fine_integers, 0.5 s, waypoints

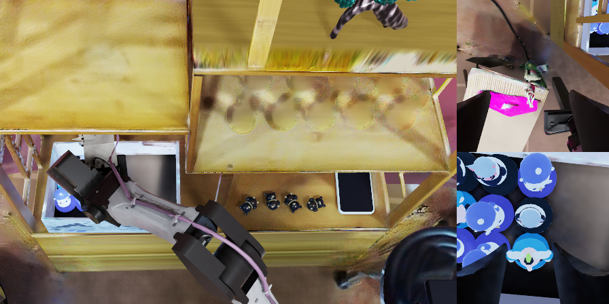R 345 130 39, 63 5 -78, 12 -99 3, 49. L 280 391 308, 45 -4 -89, -3 -100 3, 87. Camera -110 -6 1166, 43 -10 -90, -3 -100 9
34528,12959,3881,-29423,-1939,-10483,4947,27973,39077,30793,30232,-299,7246,8691

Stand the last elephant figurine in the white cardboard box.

34132,12846,5717,-28995,-1891,-10654,5414,27987,39064,30821,30231,-306,7266,8700
